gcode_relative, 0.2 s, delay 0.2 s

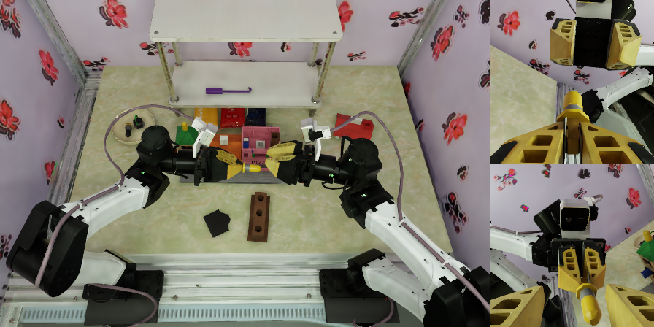R 210 -67 310, 21 98 3, 84 -16 -51, 42. L 213 10 267, -9 -100 -2, -82 7 57, 10. Camera -166 -4 952, 49 -1 -87, -1 -100 0

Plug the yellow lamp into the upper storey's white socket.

T1 G91 G1 X1.3 Y-0.3 Z0.8 A0.1 B-0.3 C-0.6 S41.5
T2 G91 G1 X1.6 Y1.0 Z3.2 A-1.9 B0.4 C0.0 S0.0
